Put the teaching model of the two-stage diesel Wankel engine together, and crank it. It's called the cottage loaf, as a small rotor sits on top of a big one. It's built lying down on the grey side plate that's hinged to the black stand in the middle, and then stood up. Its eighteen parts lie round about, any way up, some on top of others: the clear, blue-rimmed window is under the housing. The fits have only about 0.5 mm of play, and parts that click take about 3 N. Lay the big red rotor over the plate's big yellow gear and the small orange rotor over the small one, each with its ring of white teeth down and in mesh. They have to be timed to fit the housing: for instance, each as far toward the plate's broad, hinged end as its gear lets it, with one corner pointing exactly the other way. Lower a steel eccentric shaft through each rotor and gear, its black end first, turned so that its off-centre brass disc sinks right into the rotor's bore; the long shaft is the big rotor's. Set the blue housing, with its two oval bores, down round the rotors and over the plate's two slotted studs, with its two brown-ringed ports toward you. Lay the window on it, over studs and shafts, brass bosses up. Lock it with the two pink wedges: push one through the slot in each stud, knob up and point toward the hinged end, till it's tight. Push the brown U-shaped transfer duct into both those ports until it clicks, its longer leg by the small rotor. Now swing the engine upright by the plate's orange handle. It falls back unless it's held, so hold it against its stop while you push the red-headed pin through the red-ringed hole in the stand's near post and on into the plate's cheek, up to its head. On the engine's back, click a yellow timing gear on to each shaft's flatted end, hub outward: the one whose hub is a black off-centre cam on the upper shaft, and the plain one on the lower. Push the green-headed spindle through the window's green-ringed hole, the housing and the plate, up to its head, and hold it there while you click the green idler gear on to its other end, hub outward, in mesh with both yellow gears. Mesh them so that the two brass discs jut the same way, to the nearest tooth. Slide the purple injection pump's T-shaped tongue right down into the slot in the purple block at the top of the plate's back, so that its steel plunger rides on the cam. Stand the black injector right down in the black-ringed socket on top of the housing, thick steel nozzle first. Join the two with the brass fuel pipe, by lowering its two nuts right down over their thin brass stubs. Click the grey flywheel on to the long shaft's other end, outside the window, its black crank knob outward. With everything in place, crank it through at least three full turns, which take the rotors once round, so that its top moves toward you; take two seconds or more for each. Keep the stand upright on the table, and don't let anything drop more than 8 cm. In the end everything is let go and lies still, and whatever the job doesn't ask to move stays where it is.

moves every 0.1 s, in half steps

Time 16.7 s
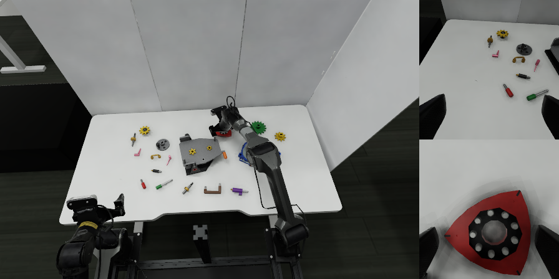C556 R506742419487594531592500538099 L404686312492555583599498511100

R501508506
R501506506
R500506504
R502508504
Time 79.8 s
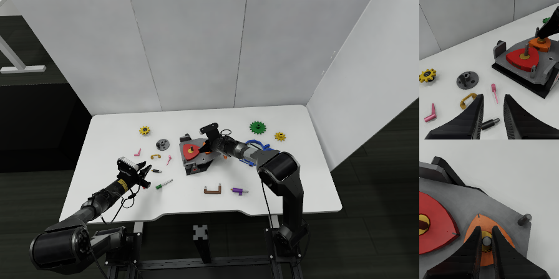C556 R488724389466576556588504548009 L428706352543543579584511448021

R499520498
R500500500
R500500500
hold
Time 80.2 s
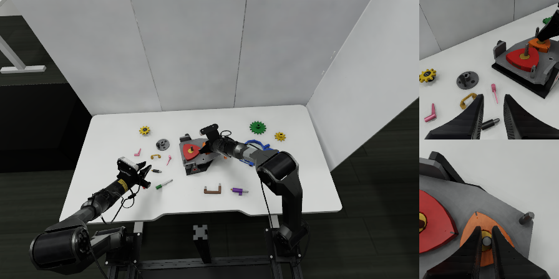C556 R488726389466576556588504548009 L428706352543543579584511448021

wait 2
R500504500
R500510500
R501512502
R500510500
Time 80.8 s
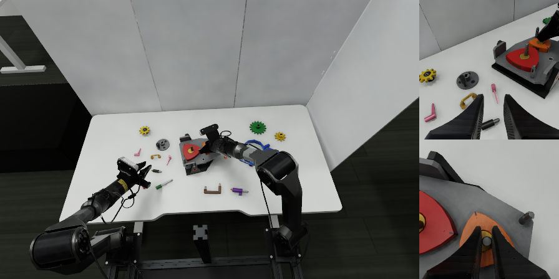C556 R489726389467576556588504547010 L428706352543543579584511448021

R500508500
R500508500
R500508500
R500508500
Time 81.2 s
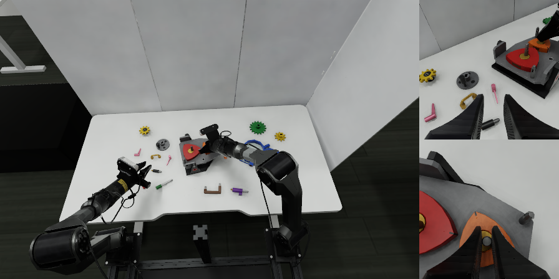C556 R488726389467576556588504547009 L428706352543543579584511448021

R500500500
hold
hold
hold
R500500500500500500514
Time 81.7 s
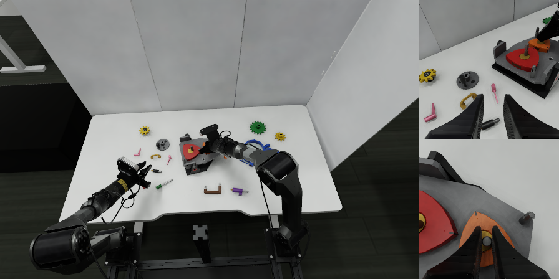C556 R488726389467576556588503548011 L428706352543543579584511448021

R500500500500502500512
R500500500500502500508
hold
hold
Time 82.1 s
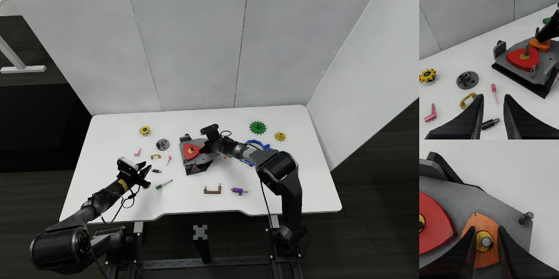C556 R489726389467576556588504547021 L428706352543543579584511448021

hold
R510484485
R519466472
R548466474497502495500
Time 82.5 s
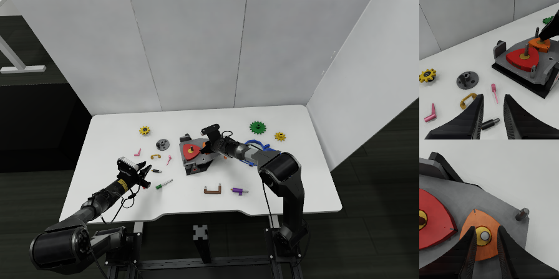C556 R490723387467576556588503547021 L428706352543543579584511448021

R572474486495504491500
R558488494495502491500
R565506503493504490500
R572516511492502489500
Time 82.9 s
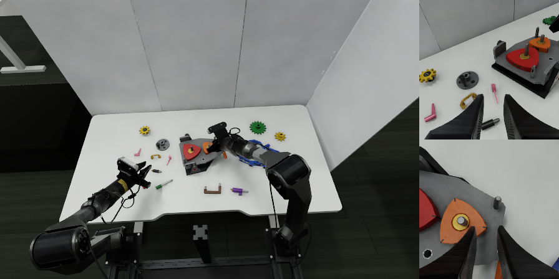C556 R500721388471578555589501546021 L428706352543543579584511448021

R584520516492502489500
R587522514490504490500
R588522512490502490500
R586524508488502491500
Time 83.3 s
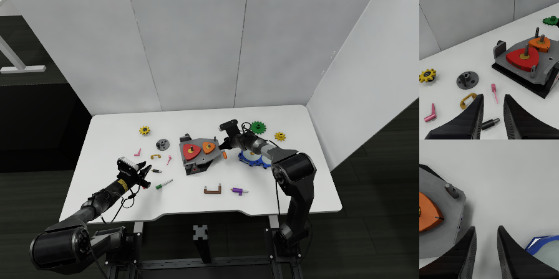C556 R514724391476582552590498544021 L428706352543543579584511448021

R587526505488500491500
R587528501487500493500
R588528498487498493500
R587530496486498496500
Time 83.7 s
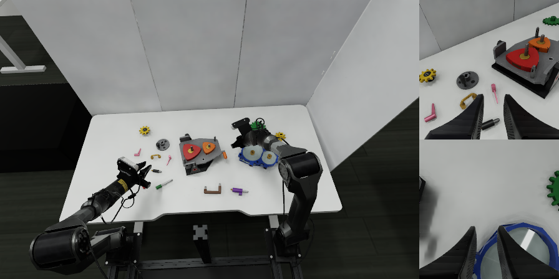C556 R528727394480585549590496544021 L428706352543543579584511448021

R586528495487498498500
R585528493488498499500
R579524491492496502500
R569520490493496504500
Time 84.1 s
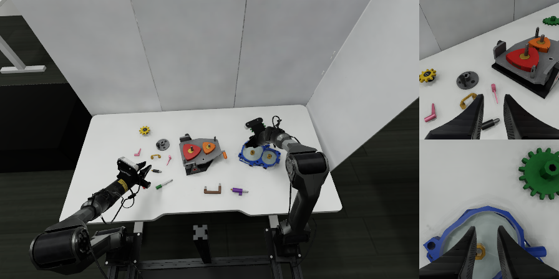C556 R543730394480587546590498544021 L428706352543543579584511448021

R555518488495496503500
R542516489495496503500
R533514489495496503500
R527512488496498505500
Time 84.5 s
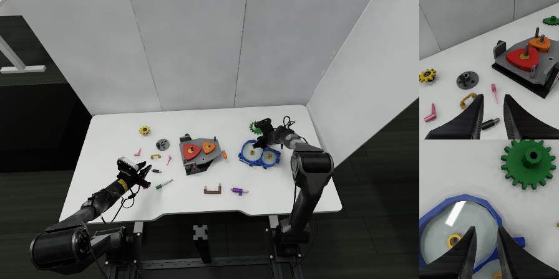C556 R551731394478587545589499545021 L428706352543543579584511448021

R521510489
R517508489
R514510488
R514510488497498504500
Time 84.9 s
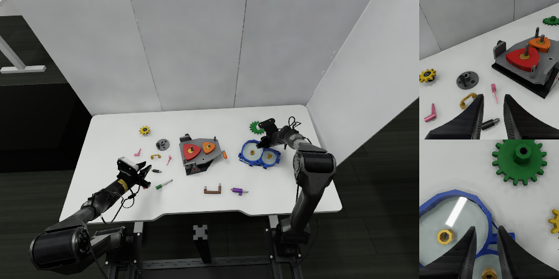C556 R554731394478586545589499545021 L428706352543543579584511448021

R514510488
R510510490
R504508491
R499508489495498503500
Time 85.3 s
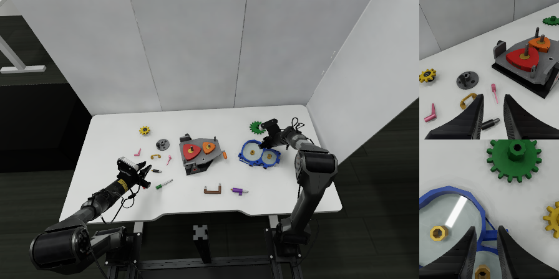C556 R557731394477586546589499545021 L428706352543543579584511448021

R497508490495498503500
R495506491
R496506493
R497504495
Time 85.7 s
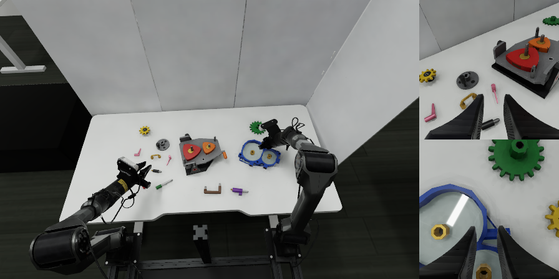C556 R556732393477586545589500546021 L428706352543543579584511448021

R498502496
hold
hold
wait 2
R497516506
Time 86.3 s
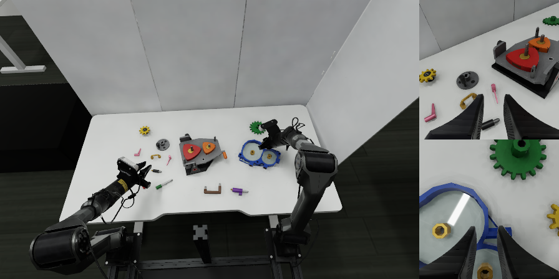C556 R556732393476587544589501546021 L428706352543543579584511448021

R493528513
R491528514
R494524519
R494516523506500499500
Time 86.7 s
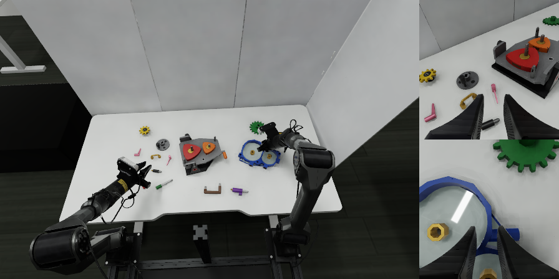C556 R555738393475588541589504546021 L428706352543543579584511448021

R494512523508500498500
R494508523508500498500
R496508522505500497500
R497504520
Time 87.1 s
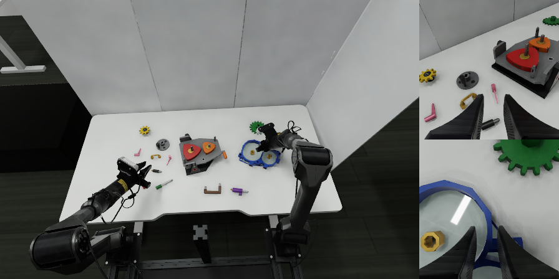C556 R554741395475587542589504546021 L428706352543543579584511448021

R498504517
R498506517
R497506515
R499502512
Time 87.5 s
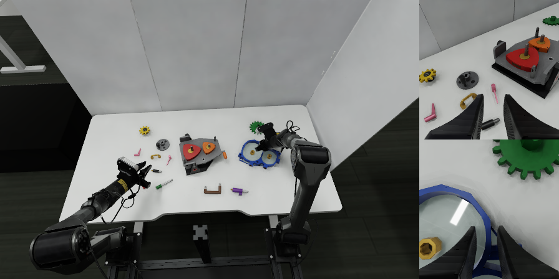C556 R554742396475587543589503546021 L428706352543543579584511448021

R500500509504500498495
R500500509504500498495
R500500509
R501500506
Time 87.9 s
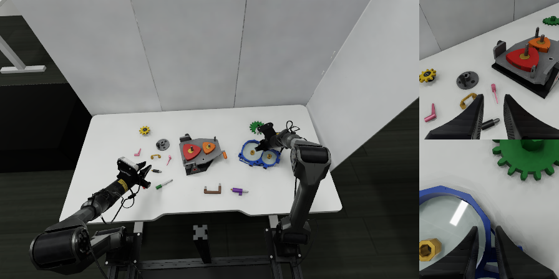C556 R554742396475587543589503546016 L428706352543543579584511448021

R501498506
R500498504
R499498503502500499484
R499498503502500499484
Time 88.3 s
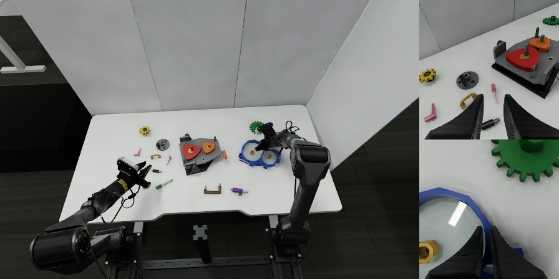C556 R554742397475587544589502546007 L428706352543543579584511448021

R501498502502500499494
R501498502500500500494
R500498500500500500494
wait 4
R493474499501498502494
R486452499499496503494
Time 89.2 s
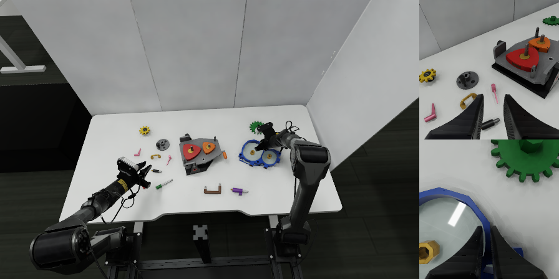C556 R554741397476587544589502546007 L428706352543543579584511448021

R456426499500488504494
R430410497498480505494
R415420498498476505494
R415438498498476505494
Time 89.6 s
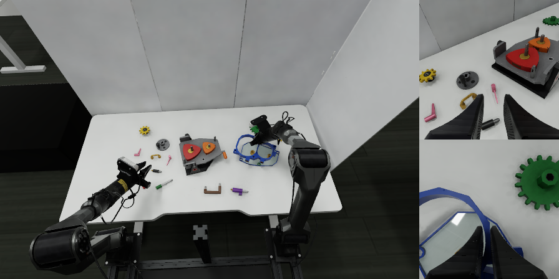C556 R543730398469586541583503555007 L428706352543543579584511448021

R419450501499478503494
R441462500501484502494
R439464501501484502494
R433464502501482502494
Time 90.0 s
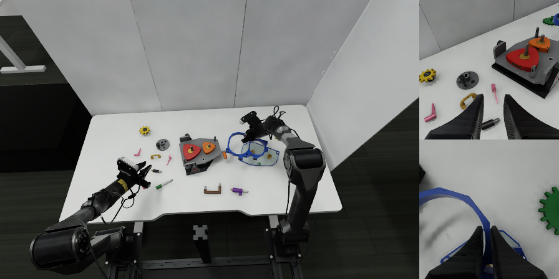C556 R532724399464585538577504564007 L428706352543543579584511448021

R422460503501480502494
R436472500499484503494
R437480497498484501494
R430480497498482501494
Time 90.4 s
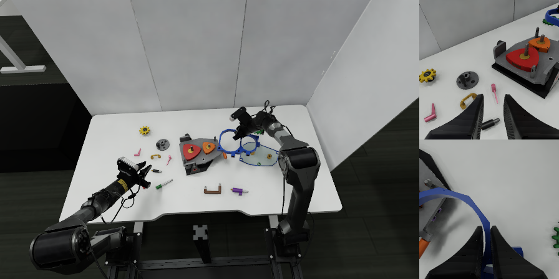C556 R520719400460584536570503571007 L428706352543543579584511448021

R422476499500480500494
R436482496498484501494
R437484493498484501494
R430484492498484501494
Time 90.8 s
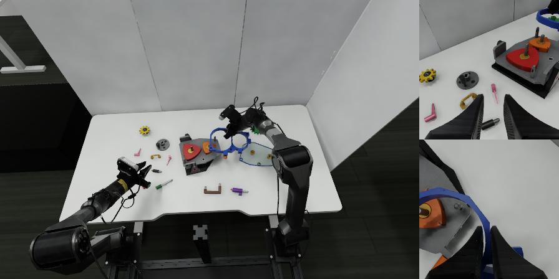C556 R509716401456584532562502578007 L428706352543543579584511448021

R422482494500482500494
R436484491499486498494
R435488489499484498494
R431490490497484499494
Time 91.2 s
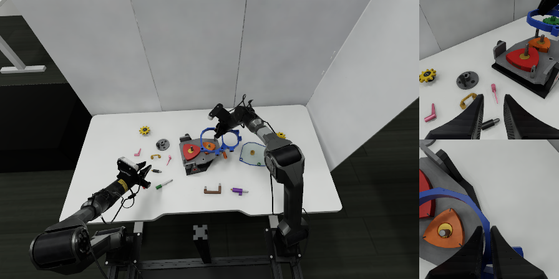C556 R497714400454584529554501584007 L428706352543543579584511448021

R422490490499482498494
R437492489497486499494
R439500488496486497494
R441506488496488497494
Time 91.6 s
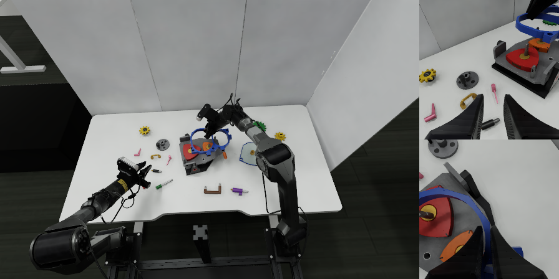C556 R485713399452584525547501588007 L428706352543543579584511448021

R443508492497488495494
R449508489497490495494
R470502491496494497494
R480508493497496499494
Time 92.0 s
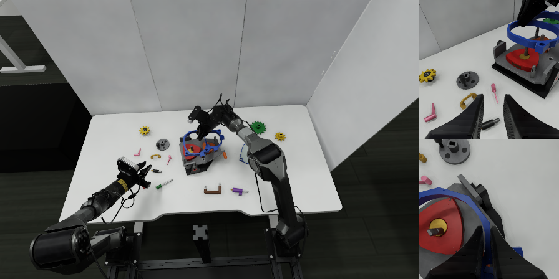C556 R477715398452585521541500591007 L428706352543543579584511448021

R485512497497496499494
R485514497
R485510497
R484508495499496498494
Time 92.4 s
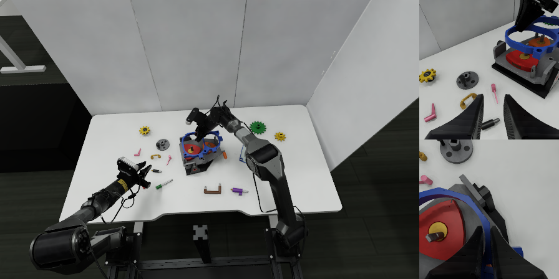C556 R475718398452586520540501592007 L428706352543543579584511448021

R485506497
R487506498
R489506497497498499494
R493502499
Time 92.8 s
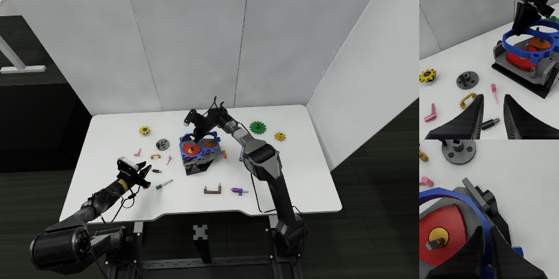C556 R472720398453586519539501592007 L428706352543543579584511448021

R497498499
R501496497
R500496496
R501496497
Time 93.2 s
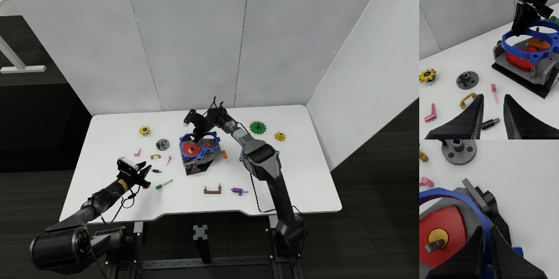C556 R472720398453586519539501592007 L428706352543543579584511448021

R501496497
R499496498
hold
hold
